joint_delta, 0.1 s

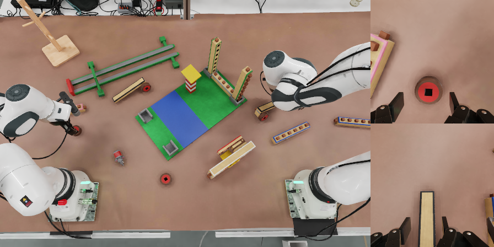R joints 23 6 -1 -146 -37 138 113, 412 -441 71, 3 -44 -90, -86 -47 21, 52. L joints -45 -37 75 -174 69 142 13, 271 559 58, 1 -1 -100, -76 -65 0, 70. Camera -87 15 1036, 35 1 -94, -1 -100 -1

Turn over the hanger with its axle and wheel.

R494522496503483518510501 L462528549505530528500501
